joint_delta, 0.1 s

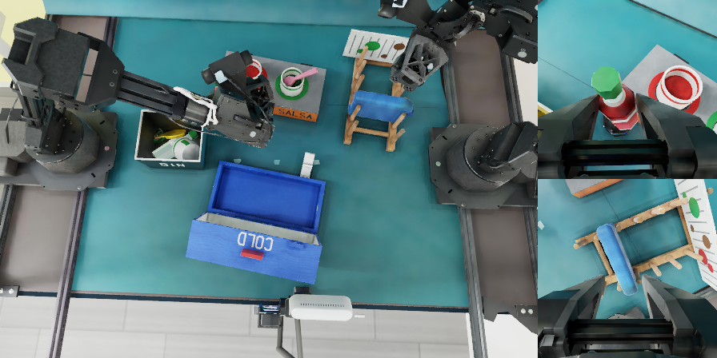R joints -31 -27 35 0 67 -1, 132 -239 205, 13 22 -97, 87 -50 0, 39. L joints -4 26 4 43 97 -135, 115 113 123, 71 43 -56, 52 -85 1, 35. Camera -277 6 836, 27 0 -96, 4 -100 1

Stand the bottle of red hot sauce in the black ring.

R500500500500500500501 L503506498505502501484
